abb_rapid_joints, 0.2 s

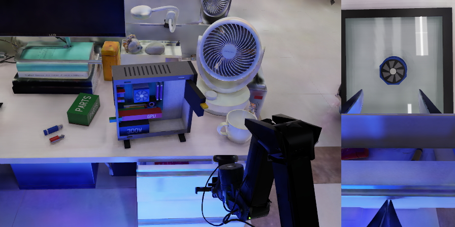R joints 22 128 33 59 11 9, 382 -176 -76, 78 13 -62, 16 -99 0, 0. L joints 45 140 134 -65 12 35, 408 668 88, 36 6 -93, 15 -99 -1, 65. Camera -246 -40 699, 77 4 -64, 9 -99 5
T_ROB_R: MoveAbsJ [22.0,128.5,32.5,58.9,10.9,9.2], vmax, fine, tool0;
T_ROB_R: g_MoveTo 0.0;
T_ROB_L: MoveAbsJ [45.2,140.3,134.3,-64.9,11.6,35.3], vmax, fine, tool0;
T_ROB_L: g_MoveTo 64.9;

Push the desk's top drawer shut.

T_ROB_R: MoveAbsJ [21.2,130.2,35.4,62.9,11.3,8.3], vmax, fine, tool0;
T_ROB_L: g_MoveTo 66.0;
